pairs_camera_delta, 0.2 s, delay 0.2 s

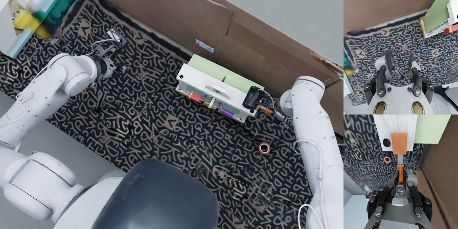R 343 -3 1087, 0 16 99, 45 -88 14, 10. L -168 -177 1099, 45 -28 85, 68 72 -12, 40. Camera 1272, 0 -17 -99

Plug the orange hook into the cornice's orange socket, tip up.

R: position x=-11 y=-3 z=+3 rotation rx=-0.4 ry=+0.0 rz=-0.1 grip=-10 | L: rotation rx=-0.1 ry=+0.0 rz=-0.1 grip=+1
